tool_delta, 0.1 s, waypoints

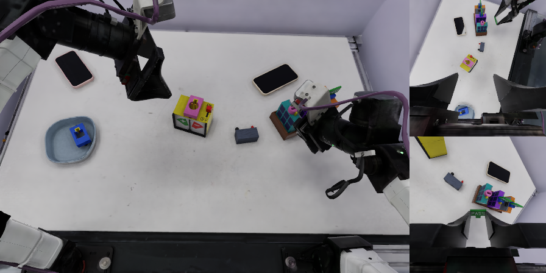R 263 547 299, -34 64 69, 68 -34 65, 39. L -70 392 328, 79 58 20, 29 -5 -96, 95. Camera 698, 3 90 44, 100 -3 0

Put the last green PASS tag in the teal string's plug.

R554546489481543528461 L500499499499500500499
